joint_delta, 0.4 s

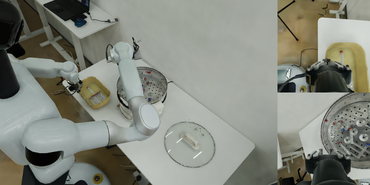R joints 8 73 -39 86 152 0 71, 559 126 266, 33 41 -85, -38 -77 -51, 27. L joints 54 -32 6 -115 -127 -43 -83, 336 350 47, 15 25 -96, 99 -2 15, 4. Camera 6 -626 1153, 43 49 -76, 75 -67 0

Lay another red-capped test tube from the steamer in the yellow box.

R490583526320460767552492 L500500500500500500500496
